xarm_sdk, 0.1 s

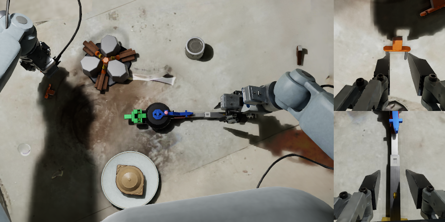R 326 -166 50, 5 53 -85, 99 -10 0, 35. L 556 347 53, 10 8 -99, -66 75 -1, 23. Camera 117 19 1204, 20 -3 -98, -14 -99 0
right.set_servo_cartesian([325.5, -166.0, 49.7, -179.8, -31.9, 83.9])
right.set_gripper_position(296)
left.set_servo_cartesian([555.6, 347.2, 52.6, -179.6, 7.2, -139.0])
left.set_gripper_position(193)

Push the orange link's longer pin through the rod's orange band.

right.set_gripper_position(288)
left.set_servo_cartesian([552.7, 344.3, 40.3, -179.8, 7.1, -140.2])
left.set_gripper_position(197)
